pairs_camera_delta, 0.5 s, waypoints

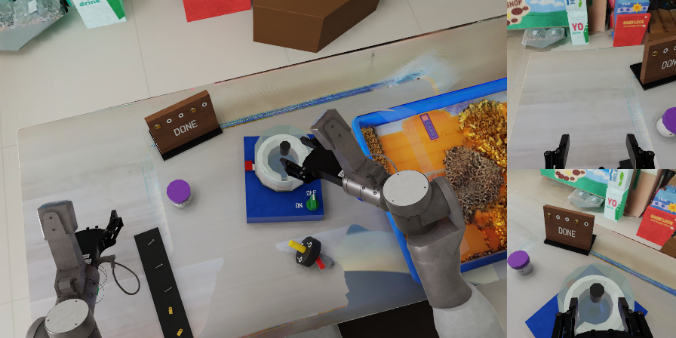R 82 -31 888, -61 -31 73, 67 -69 27, 51. L -299 96 874, -15 -54 83, 98 -16 7, 70. Camera 985, 0 -36 -93

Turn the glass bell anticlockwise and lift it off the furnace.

R: position x=-21 y=-10 z=+24 rotation rx=+0.0 ry=+0.4 rz=+0.2 grip=-1
